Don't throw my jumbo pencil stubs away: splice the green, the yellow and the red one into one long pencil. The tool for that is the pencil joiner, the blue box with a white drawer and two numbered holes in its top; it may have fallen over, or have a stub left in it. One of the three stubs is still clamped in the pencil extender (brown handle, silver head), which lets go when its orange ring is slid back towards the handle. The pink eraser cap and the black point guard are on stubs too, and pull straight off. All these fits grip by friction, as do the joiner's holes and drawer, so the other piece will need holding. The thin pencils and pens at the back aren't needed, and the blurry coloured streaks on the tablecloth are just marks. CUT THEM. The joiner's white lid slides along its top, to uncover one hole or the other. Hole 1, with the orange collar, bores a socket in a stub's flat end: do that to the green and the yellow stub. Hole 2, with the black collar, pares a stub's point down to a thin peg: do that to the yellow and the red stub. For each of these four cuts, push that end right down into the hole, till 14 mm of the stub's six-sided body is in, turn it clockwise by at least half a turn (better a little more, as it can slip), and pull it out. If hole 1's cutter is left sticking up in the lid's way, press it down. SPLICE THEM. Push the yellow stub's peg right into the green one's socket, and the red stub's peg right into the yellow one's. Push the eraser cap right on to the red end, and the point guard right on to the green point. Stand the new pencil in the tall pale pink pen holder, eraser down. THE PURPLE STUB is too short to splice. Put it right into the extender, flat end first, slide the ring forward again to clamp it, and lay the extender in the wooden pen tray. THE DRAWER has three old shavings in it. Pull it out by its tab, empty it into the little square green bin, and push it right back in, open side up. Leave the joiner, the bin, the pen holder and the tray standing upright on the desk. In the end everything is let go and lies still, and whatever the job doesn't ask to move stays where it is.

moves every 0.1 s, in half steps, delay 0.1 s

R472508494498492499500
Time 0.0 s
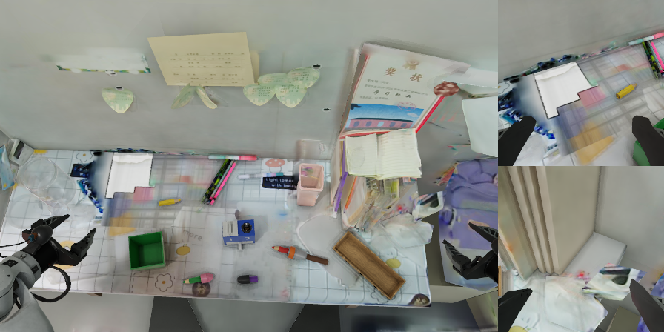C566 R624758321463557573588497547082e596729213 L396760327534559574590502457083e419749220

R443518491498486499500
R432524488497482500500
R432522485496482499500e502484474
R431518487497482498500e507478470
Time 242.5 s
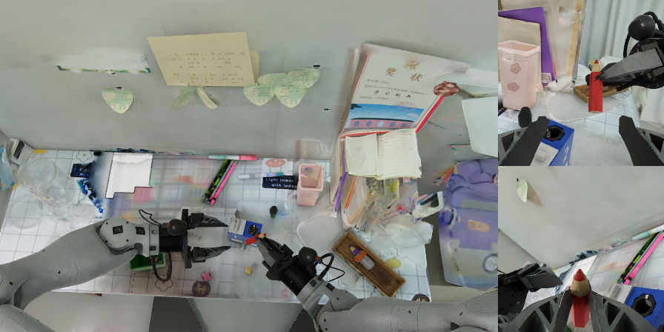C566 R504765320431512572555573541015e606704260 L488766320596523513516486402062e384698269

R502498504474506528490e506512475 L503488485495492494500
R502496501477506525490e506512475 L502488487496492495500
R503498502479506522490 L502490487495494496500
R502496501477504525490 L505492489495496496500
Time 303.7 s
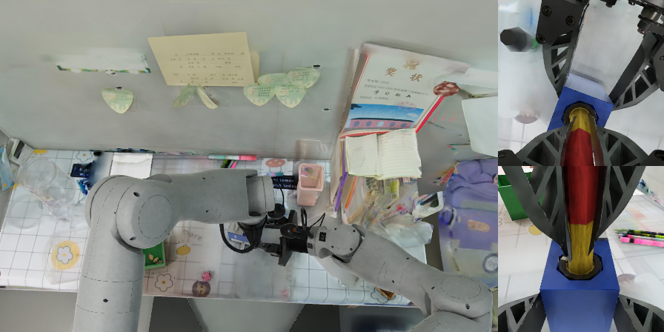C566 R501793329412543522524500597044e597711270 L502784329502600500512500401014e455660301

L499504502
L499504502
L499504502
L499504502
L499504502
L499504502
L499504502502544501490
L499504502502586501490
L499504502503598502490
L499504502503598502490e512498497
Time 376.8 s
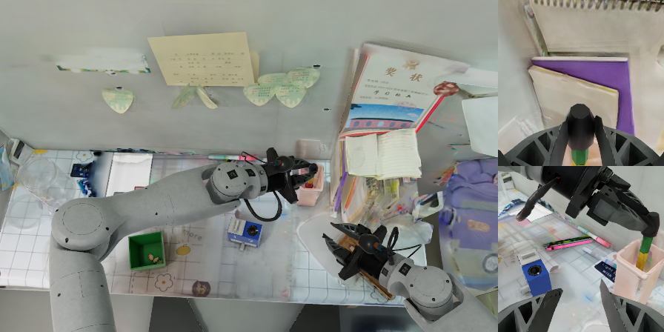C566 R544749320436547561569500572036e613677216 L542756362583542537540502408023e423697301

L498520496504502498490
L496524495
L498522496502500497490
L498518496
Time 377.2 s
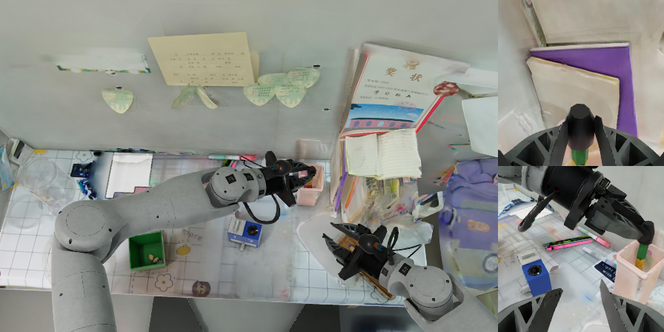C566 R544749320436547561569500572036e613677216 L541759362584540537539503408023e423699301

L496520495
L498514496503500500490
L500512497
L500514497501502498490
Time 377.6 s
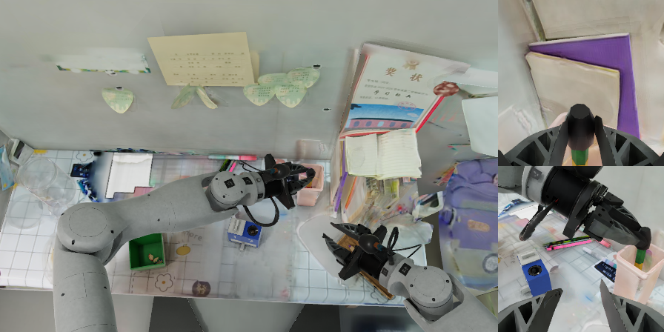C566 R544749320436547561569500572036e613677216 L541762361584538538540504408023e424701301

L500512497e499516494
L498512496
L498508496502500497490
L494508498506500495490
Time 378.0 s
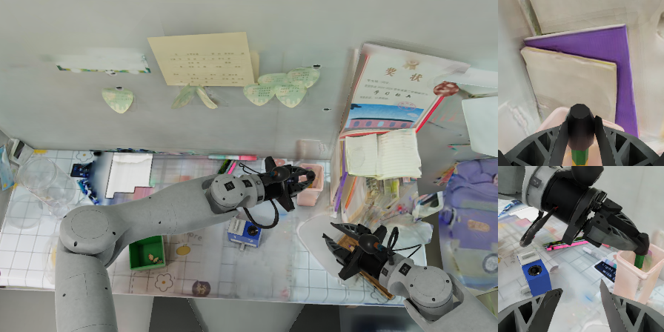C566 R544749320436547561569500572036e613677216 L541764360585537537539504408023e424704300

L492510497506500495490
L491512496
L491510496505500496490
L494508495506500495490
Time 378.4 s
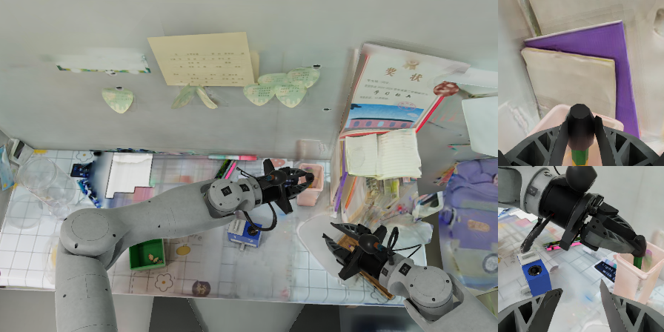C566 R544749320436547561569500572036e613677216 L540765360586532539539506408023e423706299

L492514494505500496490
L492510494505500496490
L492508497
L496506499
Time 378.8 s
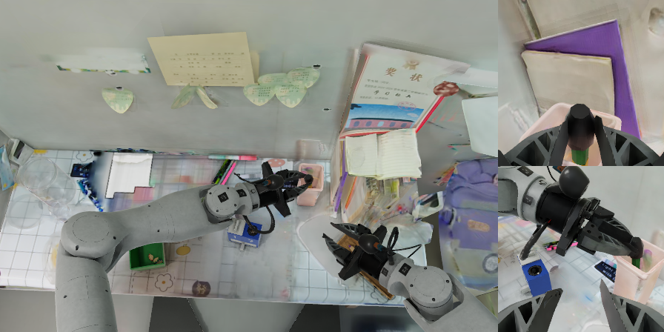C566 R544749320436547561569500572036e613677216 L540766359587528540539508408023e423708298

L497504500
L497504500
L497504498
L498504496
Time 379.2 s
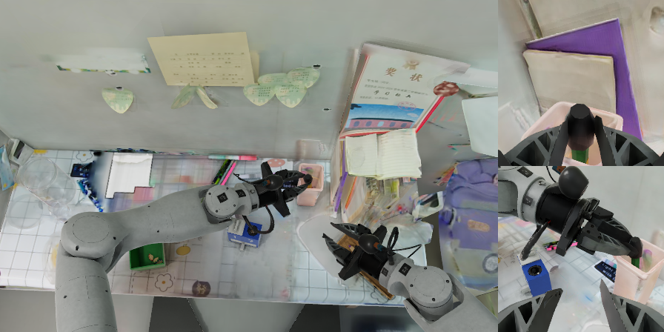C566 R544749320436547561569500572036e613677216 L539766359587528540540508409023e423708298

L498504496
L498504499
L498504499
L497504498
L498504496
L500504497
L500504497
L498504496
L498504496
L500504497
L500504497
L498504496
L498504496
L500504497
L500504497
L498504496
L498504496
L500504497
L500504497
L500506497
L498508499
L498508499
L498508496
L498508496
L498506496
L498506496
L498508496
L498508496
L498506496
L498506496
L498508496
L498508496
L498506496
L498506496
L498508496
L498508496
L498506496
L498506496
L498508496
L498508496
L498506496
L498506496
L498508496
L498508496
L498506496
L498506496
L498510496
L500512497
L500510497
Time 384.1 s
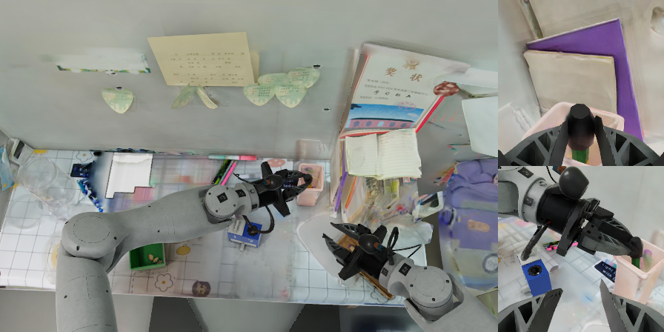C566 R544749320436547561569500572036e613677216 L540766360587527540540508409023e423708298

L498510496
L496512495
L496512495
L496510495
L496510495
L496512495
L496512495
L496510495499502502514
L496510495499502502514
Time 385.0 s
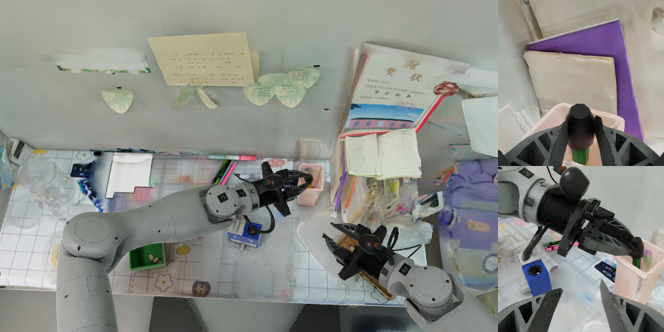C566 R544749320436547561569500572036e613677216 L540766360588527540539508408024e423708298

L497510498499500502511
L498506499
L498504499
L498504499
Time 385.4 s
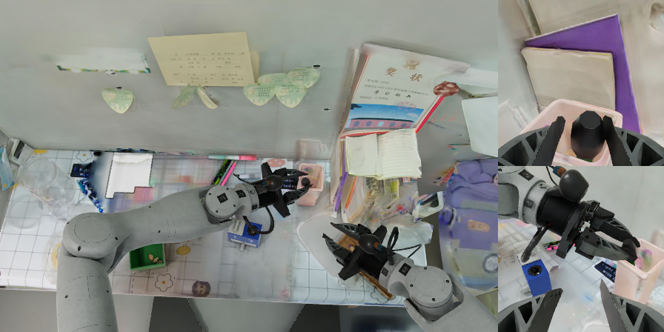C566 R544749320436547561569500572036e613677216 L540767359588527540539508408036e423709298

L498504499
L498504499
hold
L491500496
L484498491
L480496490
L482492494
L484492495
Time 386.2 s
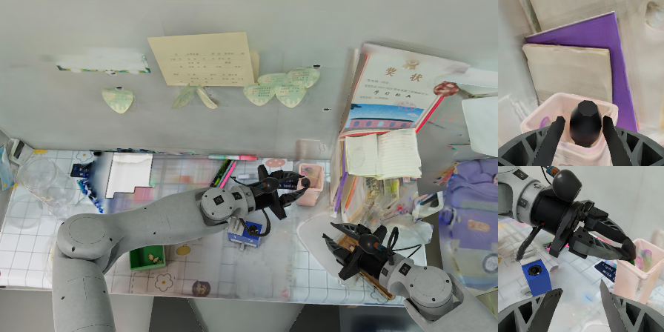C566 R544749320436547561569500572036e613677216 L537767358587528540539507408036e420708297

L485492497
L488494496
L490494497
L491494496
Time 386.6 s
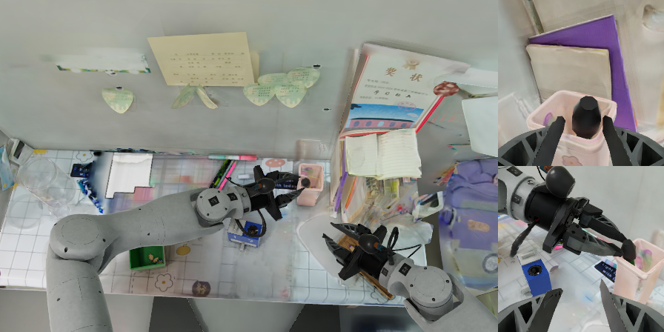C566 R544749320436547561569500572036e613677216 L534766357587528540539507408036e418707297

L491494496
L491494496
L490496497
L490496497
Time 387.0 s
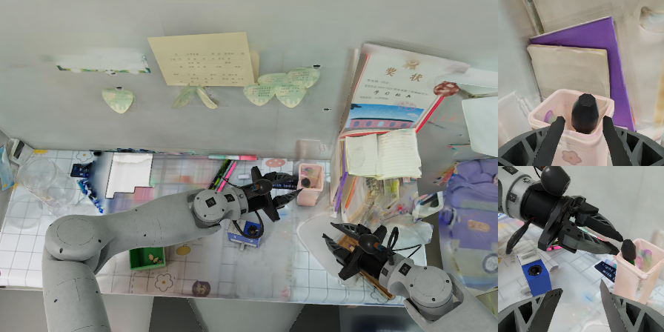C566 R544749320436547561569500572036e613677216 L533766356587528540539507408036e416706296

L491494496
L492492497
L491494499
L490494497
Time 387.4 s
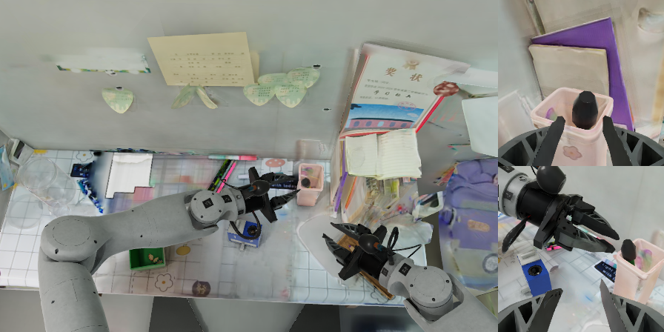C566 R544749320436547561569500572036e613677216 L531765355587528540539507408036e414706295

L491494496
L492494497
L496496499
L497496500
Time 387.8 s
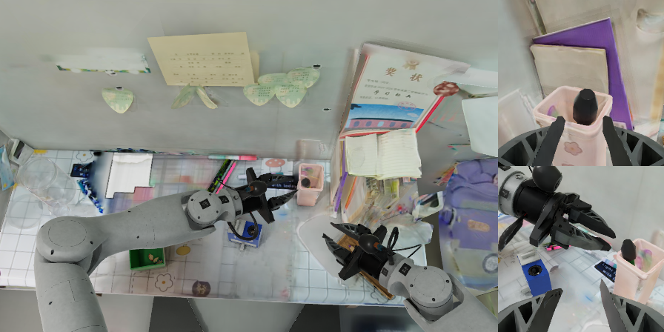C566 R544749320436547561569500572036e613677216 L530765355587528540539507408036e413705295

L498496499
hold
hold
hold
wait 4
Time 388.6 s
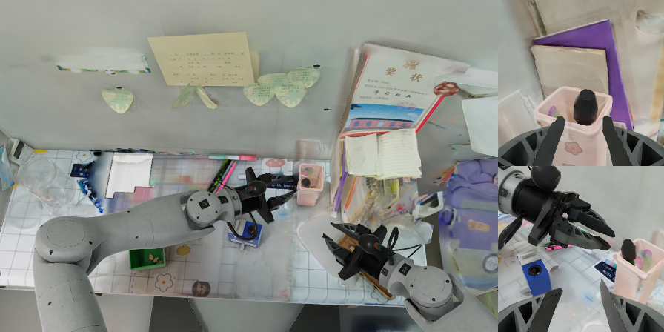C566 R544749320436547561569500572036e613677216 L529765355587528540539508408036e413705295

hold
hold
hold
hold
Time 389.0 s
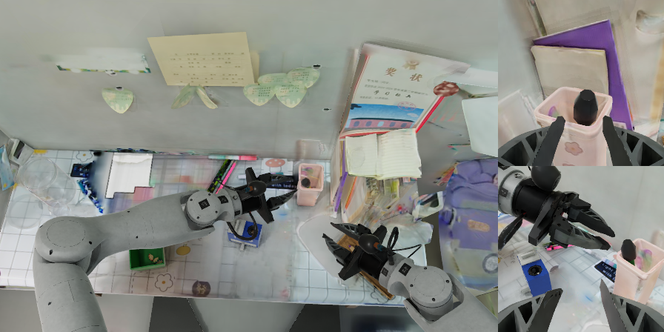C566 R544749320436547561569500572036e613677216 L529765355587528540539508408036e413705295

hold
hold
hold
hold
